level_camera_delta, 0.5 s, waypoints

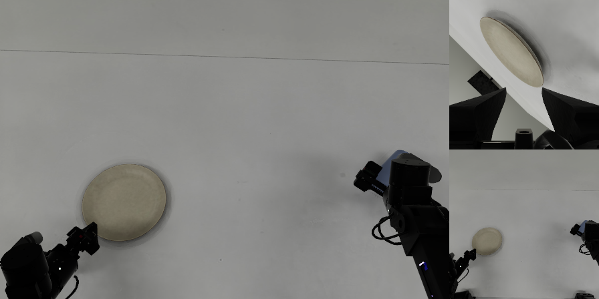R 364 798 378, 27 74 62, -83 -16 54, 88. L -275 815 279, 18 54 82, -69 67 -28, 51. Camera 883, 1 86 51, 100 -1 0

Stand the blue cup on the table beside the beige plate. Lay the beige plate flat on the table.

R537497562449534521500 L495524500454494454488
